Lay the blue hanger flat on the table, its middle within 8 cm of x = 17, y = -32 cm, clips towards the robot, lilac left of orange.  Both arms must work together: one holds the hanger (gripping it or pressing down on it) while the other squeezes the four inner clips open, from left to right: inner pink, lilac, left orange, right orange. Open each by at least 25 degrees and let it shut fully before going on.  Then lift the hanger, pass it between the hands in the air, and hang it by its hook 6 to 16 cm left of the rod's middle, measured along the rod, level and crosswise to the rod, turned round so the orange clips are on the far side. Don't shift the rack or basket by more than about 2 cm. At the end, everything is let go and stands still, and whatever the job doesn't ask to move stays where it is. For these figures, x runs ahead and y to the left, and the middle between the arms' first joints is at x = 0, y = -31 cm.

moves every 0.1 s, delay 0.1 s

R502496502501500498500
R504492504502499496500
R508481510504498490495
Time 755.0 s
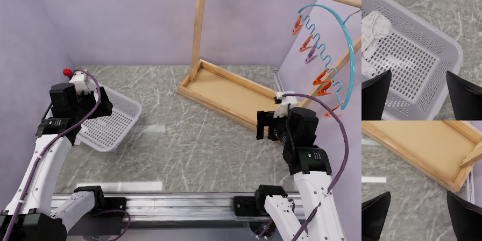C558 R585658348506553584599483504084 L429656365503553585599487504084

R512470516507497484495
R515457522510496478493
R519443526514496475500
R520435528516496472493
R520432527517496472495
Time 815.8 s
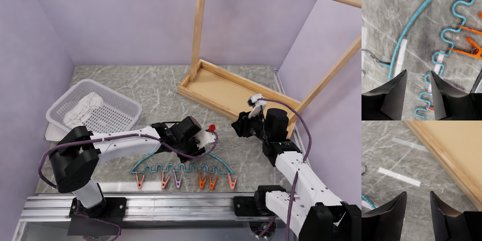C558 R561676362461545580592509539035 L516694330550585518528504404036

R512439530520513500500 L503509515498515503500
R511459522515511501500 L501504511499512502500
R514460522513514501500 L502504513499515502500
R515460521512515501500 L499507512499516503500
R516459521512515500500 L499508511498517504500
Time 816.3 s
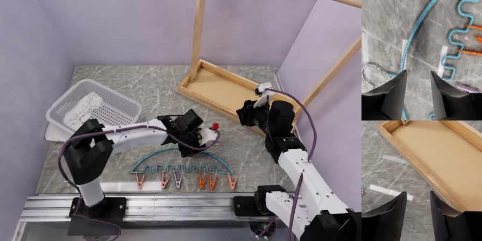C558 R564663368472536589596504528035 L517696335550586510514503401036

R514463519511513500500 L498508509498514503500
R512470517510511501500 L498507507498514503500
R509476515508509501500 L497506505498513503500
R507477515508508501500 L499505506498513503500
R506476514509507500500 L498506506497511503500
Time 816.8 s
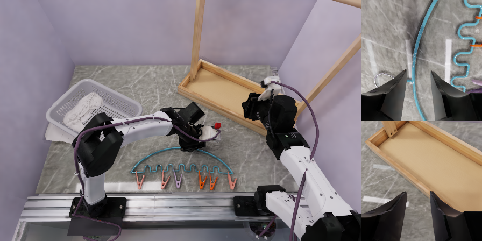C558 R568657371485534593599503515035 L518698340548588502498503400036

R505475514510506500500 L497507505497511503500
R504477513509504501500 L496507504497510503500
R503478513509503501500 L496507503497510503500
R501479512509502501500 L496505501497508502500
R501480512509501501500 L497504498497505502500
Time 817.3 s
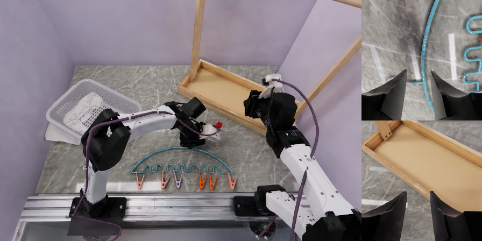C558 R570655372489534594599502511035 L518699344546589496486503401036

R501480511509501501500 L496503496497503501500
R500480511510501501500 L497503496497501501500
R500480511510500501500 L498503496497501501500
R500481510510500500500 L498503496497500501500
R500483509508500500500 L498503497
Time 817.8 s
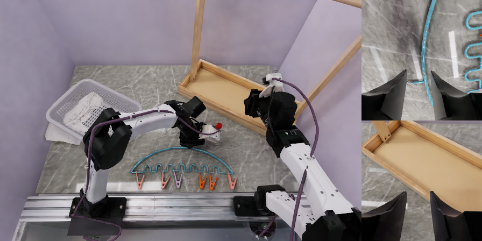C558 R570654373490532594599502510035 L517700344545589493482502402036

R499486506507500500500 L498502498
R500489504505500500500
R500493502503500500500
R500497501
hold
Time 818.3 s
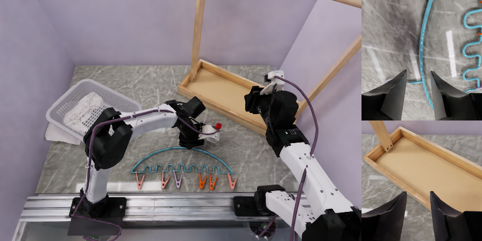C558 R570650375490526596599502510035 L517700343544589492482500402036

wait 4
R500502499
R500502499 L504507499
R500502499 L507513498500501500500
R500502499 L509516497
R500502499 L511516497
R500502499 L511512497
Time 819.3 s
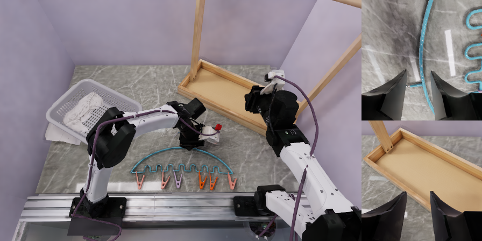C558 R570650375490525596599502510035 L517703344543590491482498402036

R500502499 L511510496
L510510495501502498500
L508509495
L507510494
L507511493
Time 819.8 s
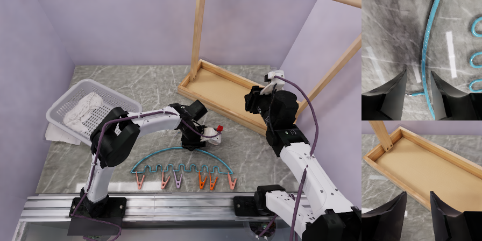C558 R570650375490526596599502510035 L519706344544589491482499402036

L507511493
L506510493
L504508493
L503506493
L502505493
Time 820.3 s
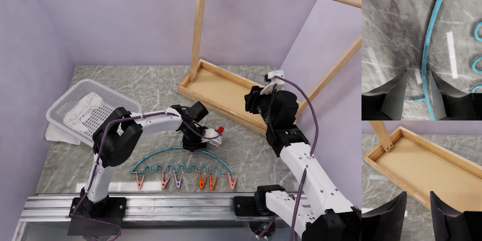C558 R570650375490526596599502510035 L521708344544589491481500402036

L502505493
L502505493
L501505493
L500503496
L500502498
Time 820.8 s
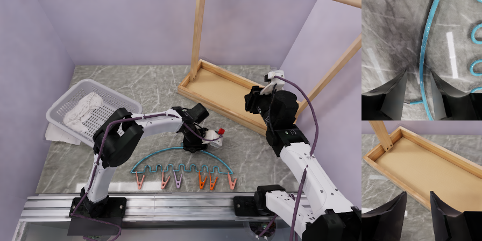C558 R570650375490526596599502510035 L521709343545589491481500402036

L499502498
L499502498
L499502499
L499502498
L499502498
L499502498
L499502499
L499502498
L499502498
L499502499500501501464
L499502499500501501464
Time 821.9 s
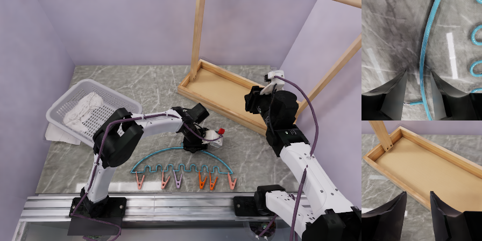C558 R570650375490526596599502510035 L522709343545589491481500402031

L498502498500501501475
L497502499500500502495
L497502498500500502495
L497502499500500502495
L496496500
L496490502501498502495
L493476507502495501495
L491462512503491501495
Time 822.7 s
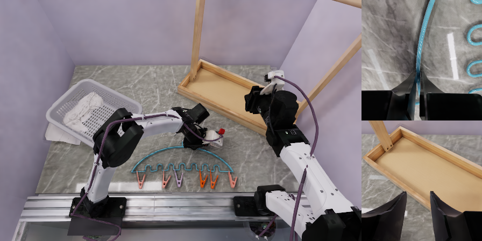C558 R570650375490526596599502510035 L522709343546589491481500402006

L491461512503491501495
L491449520506487500495
L494437528509484497495
L498437530510485495495
L496433537513482494495
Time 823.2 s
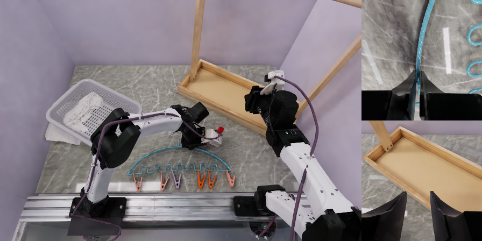C558 R570650375490526596599502510035 L518703343540591495490499401006

L492434542514478494495
L487436547515474495495
L485434551516471495495
L489442542514477494495
R494500497 L488441542514476494495
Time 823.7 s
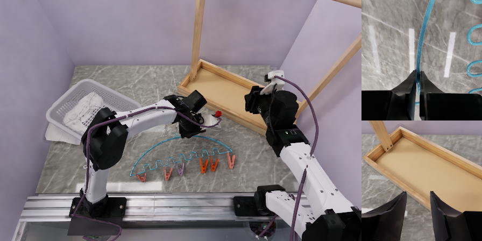C558 R570650375490526596599502510035 L515693352539592511510507401006

R487500494501500501500 L487440542515475494495
R474499488502500502500 L486438545516474494495
R465501484503500503500 L486436547517474493495
R465505482502502503500 L486438543516476493495
R467511482501504504500 L485438540516477493495
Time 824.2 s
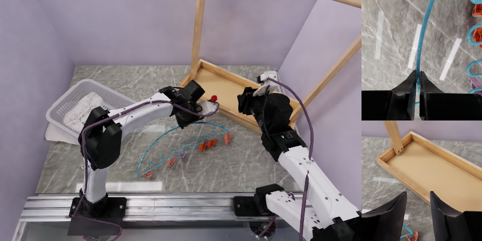C558 R559646371485521596599502515035 L511686362533590527532516407006

R470513483500506504500 L485439539516478493495
R469512484501506504500 L485439539516478493495
R482511489500507504500 L488444533514482493495
R482510490501507504500 L487445533514481494495
R479512490501507504500 L486447533514480494495
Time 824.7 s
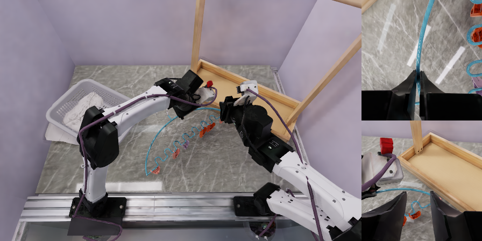C558 R543646363482517597598505518035 L508677370528587541549524416006

R470514488501506504500 L483447536514478495495
R476516490500505502500 L486454532513482495495
R479515492500506503500 L484458533513481496495
R478513492501507503500 L483463533512480497495
R469514489502506504500 L482461536512479497495
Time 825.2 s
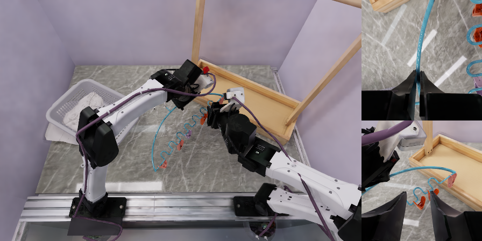C558 R531646359482513597598507517035 L506668377521583552562529427006

R462515487502504503500 L481457540513477497495
R464512489503505504500 L478455540514476497495
R466507491504505506500 L477456538514476497495
R464503491505505507500 L478461531513478497495
R461500492505505508500 L479465527512481498495
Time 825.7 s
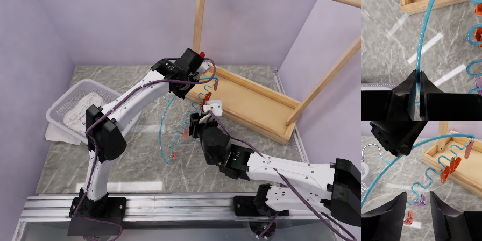C558 R516652353480512597598506519035 L503661386512579561574534442006

R460497492505504509500 L480467524511483498495
R461497493505504508500 L483470520510486498495
R466499493504504507500 L485473518509489498495
R471499495504504506500 L486475515508491498495
R477500495503503504500 L487476514508492497495
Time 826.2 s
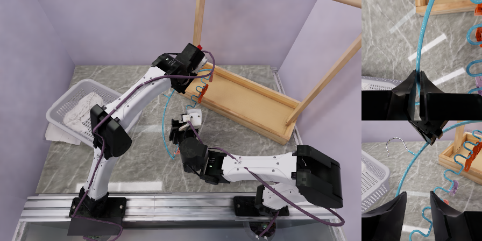C558 R500654349480505598597512519035 L501658389505577564579536450006

R482500496503503503500 L488475515509493497495
R485501497502502502500 L488475515509493497495
R487502497 L490475514509494497495
R489503498 L494478510508495496495
R489504498501501499500 L499486505505498497495
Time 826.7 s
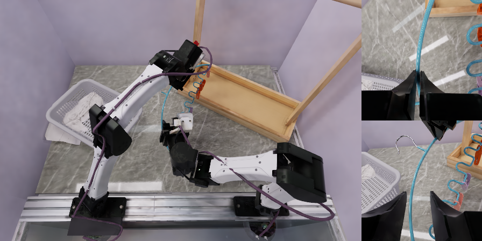C558 R493653347481501598597516519035 L498655392501574567581538456006

R489505498 L502492501503500498495
R489506497 L503493499
R490506497 L502494499
R493505498 L502494498
R496505499 L501495497
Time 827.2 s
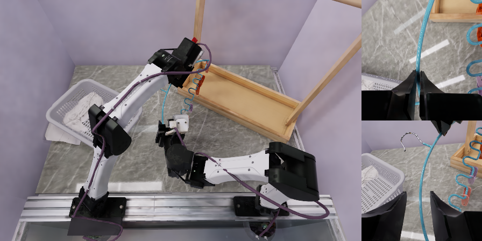C558 R490653347481500598597517519035 L498654394501572569583538459006

R498507499 L500496497
R498507499 L500497497
R497507499500501497500 L500499498
R497507499 L500503498
R498504500 L500505499
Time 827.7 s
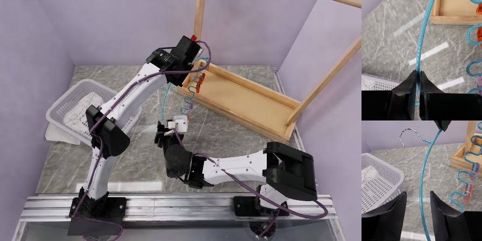C558 R489654346482500598597516518035 L498651393502571570583538460006

L500505500
R501498500 L501503500
R501498500
L501502500
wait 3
R498507507
R496514512500499500500
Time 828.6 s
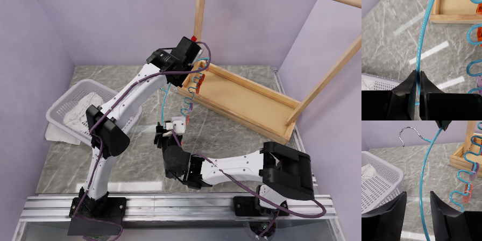C558 R489655346482500598597515518035 L497652393502571570583538459006

R495518514
R494521515
R495518514500498498500
R495515512500497499500
R495513511500497499500
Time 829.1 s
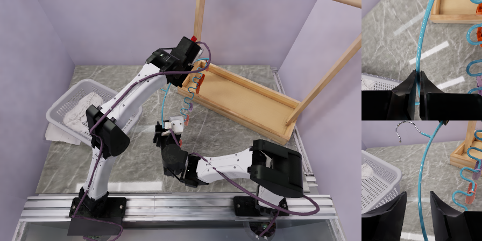C558 R488659350483500599598515517035 L497652393502571570583538459006

R496511509500497499500
R496512509500497499500
R496512509500497499500
R496513509
R497513508500498498500
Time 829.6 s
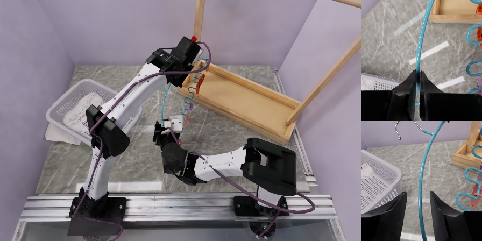C558 R487662352482500598597515518035 L498652393502571570583538459006

R498510506
R498507505
R499505504
R499505504
R499506504
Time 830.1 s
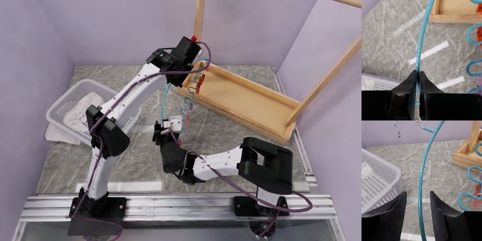C558 R486663353481500598597515518035 L498652393502571570583538459006

R499506504
R499505502
R500503500
hold
hold
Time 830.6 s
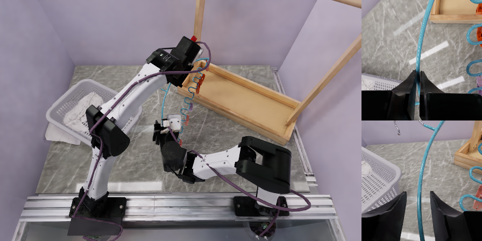C558 R486664354480500598597514520035 L498652393502571570583538459006

hold
hold
hold
hold
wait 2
R501501500500500500464
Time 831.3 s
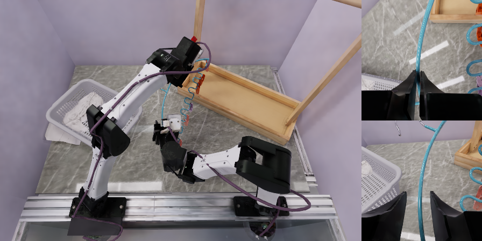C558 R486664354480500598597514520035 L498652393502572570583538459006

R501501500500500500464
R501501500500500500476
R500501499500499500495
R500501499500499499495
R500501499500500499495
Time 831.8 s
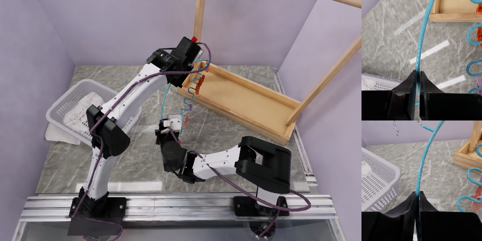C558 R486664354481500598597514519005 L497652393502572569582538458006

hold
hold
L500499501500499499529
L500499500500499499529
L500499500500499499526
L500504499
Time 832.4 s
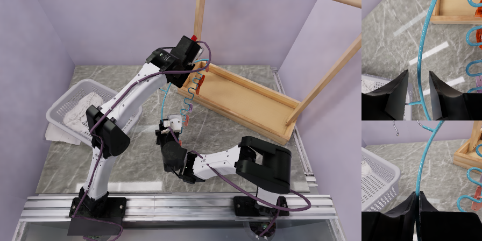C558 R486665354481500598597514519005 L498651393502571570583538459033

L499505499
L499505499
L499505499
L499500496
L499496493
L496483485
L492470479500500500500
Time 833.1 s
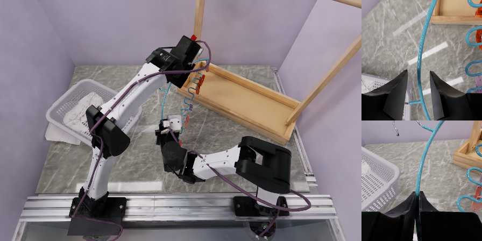C558 R487665354481500598597513519005 L498651393502571570584537460034

L493471480
L486468479501499499506
L478463477502498498506
L473455478503497496500
L465445479506496492505
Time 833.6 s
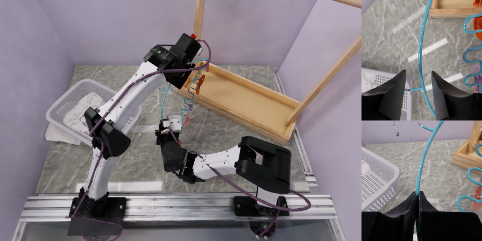C558 R487665354481500598597513519005 L496647388502573568583537459039

L459443480507495490505
L453447482507495489500
R501496504500500502495 L449458485505494489506
R502493507500501504495 L451468487504494489505
R504491510501501505495 L455473489504494489500
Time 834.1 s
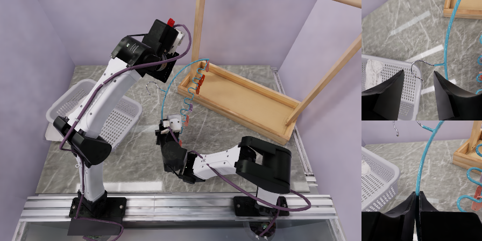C558 R487665354481500598597513519005 L482631383504569573589530466047

R503491509501501505495 L470480493504497491500
R507483517502503510495 L470480493505496491506
R510476523503504514495 L468481492506496490506
R513468530503506518495 L460481490506495489505
R509469524503504517495 L467480492507496490500
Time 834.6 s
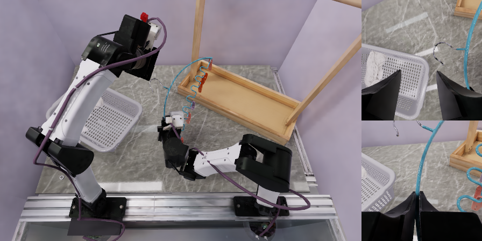C558 R489664359484500599598514516005 L468627381504568573594523474054

R508462525505504520495 L471476491509496490505
R509456526506504522495 L475479491509497490500
R511451531507505525495 L472484491507497491500
R516447535508506527495 L474485493506497492500
R518446534509505527495 L481484494507498494500
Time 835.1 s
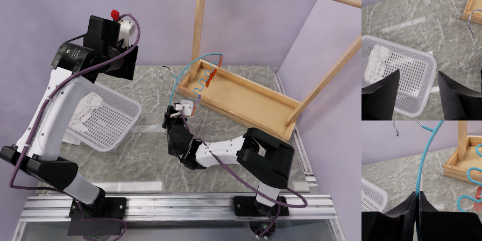C558 R495659369493496600596526508005 L455623378504564577597515482059

R517447531510504527495 L490486495506500495500
R518445531511504527495 L495491496505501496500
R519443531512504527495 L497491497504501497500
R518444530512503526495 L498492497504501498500
R520446529512503526495 L498491497504501498500
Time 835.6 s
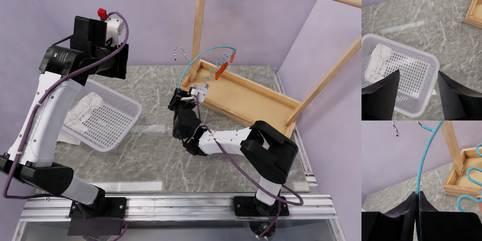C558 R503649382505489599589546501005 L451622377505562579598512485059

R521448529512503525495 L498491497504501498500
R521450527513502525495 L498491497504500498500
R522450528514502524495 L498491497503500499500
R523452528514502524495 L499493499
R522455527514501522495 L499497500
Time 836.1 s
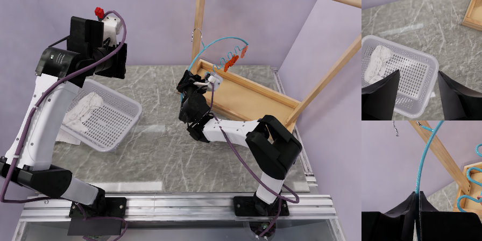C558 R513637393517483597577564498005 L451620376506560580598511485059

R523458527514501522495
R523461527514501521495
R522463526514500520495
R524462526515500520495
R525461525516500520495
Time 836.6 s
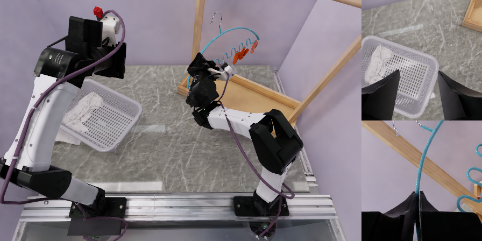C558 R524627404529477593562578500005 L450619376506559580598511485059

R525461524516500519495
R526460522516500518495
R527459521516500518495
R525461519516499517495
R523457518515499515495
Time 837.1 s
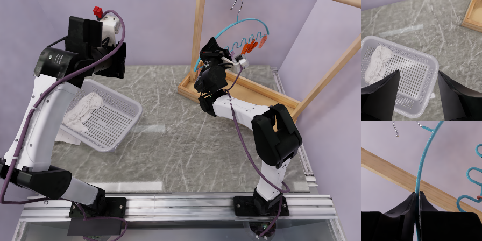C558 R536617413541472587547588506005 L450619376506559580598511485059

R521456516514498514495
R514463512511497510495 L501502501
R509458509509497508495 L500503501
R504456507507496505495 L500503501
R500461505506496504495 L501503501
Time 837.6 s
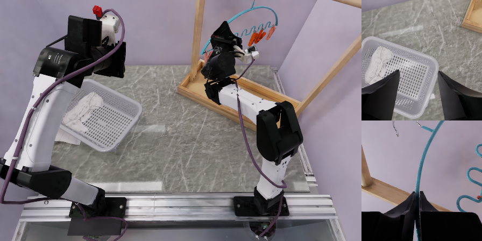C558 R544605418548468582535592515005 L451619376506559581598510485059

R500459503505495503495 L500502500
R499462503503495501495
R498460502503495501495
R499462500504496501495
R499466498504495501495
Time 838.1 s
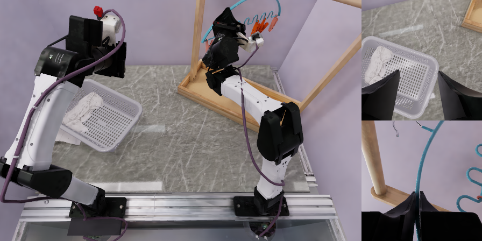C558 R544593419549468581533593516005 L451619376506559580598511485059

R498471499503495500495
R498471498504495500495
R499468497505495501495
R499468496506495501495
R499471497505495501495
